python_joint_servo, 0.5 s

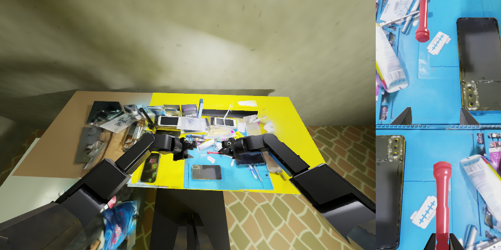R joints -7 34 27 -85 -6 66 19, 390 -156 87, 1 65 -76, 100 -3 -1, 10. L joints 10 -21 -38 90 16 -56 -38, 378 3 115, -2 -69 -72, -100 3 0, 38. Torso joints 0. Base. Camera 218 24 677, 50 0 -87, 0 -100 1
right.servo_j([-0.118, 0.589, 0.474, -1.484, -0.100, 1.146, 0.328])
right.gripper.move(0.010)
left.servo_j([0.178, -0.361, -0.669, 1.566, 0.276, -0.979, -0.663])
left.gripper.move(0.038)
torso.move(0.000)
base.move(0.000, 0.000, 0.000)

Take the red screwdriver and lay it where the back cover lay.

right.servo_j([-0.115, 0.508, 0.494, -1.499, -0.120, 1.111, 0.437])
right.gripper.move(0.003)
left.servo_j([0.181, -0.368, -0.662, 1.557, 0.280, -0.982, -0.653])
left.gripper.move(0.036)
